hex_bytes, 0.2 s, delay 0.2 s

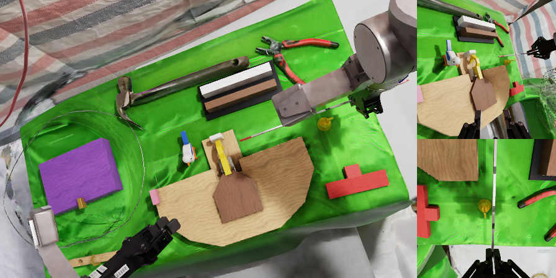R 119 622 159, -1 100 1, -31 -1 95, 3. L -197 558 -56, 58 56 60, 71 -70 -3, 32. Camera 713, -22 96 15, 98 22 0

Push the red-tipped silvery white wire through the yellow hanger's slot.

85B7A394D8057FF801FFF800800800800800800898
